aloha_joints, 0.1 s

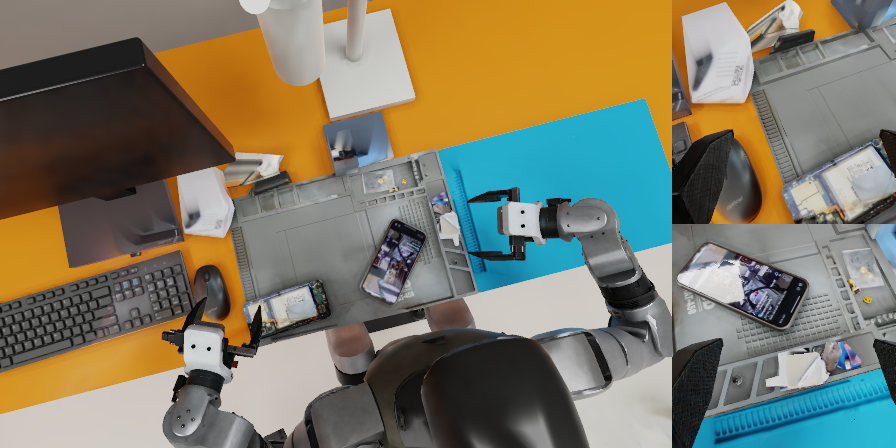R joints 6 -58 -19 -36 26 36 72, 189 -143 121, 21 74 -64, 96 -27 0, 82. L joints 22 40 72 -48 -19 70 -81, 165 276 169, 74 -32 -59, -39 -92 0, 82. Camera 183 100 801, 10 -2 -99, -25 -97 0
[0.384, 0.691, 1.261, -0.837, -0.324, 1.224, -1.410, 1.00, 0.107, -1.008, -0.339, -0.625, 0.461, 0.628, 1.253, 1.00]

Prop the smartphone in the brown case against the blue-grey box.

[0.384, 0.691, 1.261, -0.837, -0.324, 1.224, -1.410, 1.00, -0.191, -1.042, 0.074, -0.593, 0.361, 0.575, 1.279, 1.00]
